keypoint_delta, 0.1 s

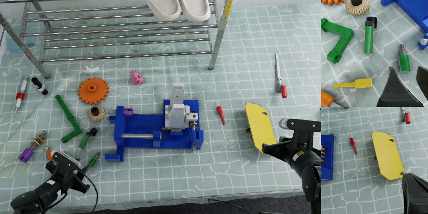R 321 689 225, 10 79 61, 99 -3 -13, 0. L -256 851 199, 31 71 63, 86 8 -51, 33. Camera 899, -1 90 43, 100 1 0

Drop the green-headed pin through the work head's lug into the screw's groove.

L513506513500506490507513485
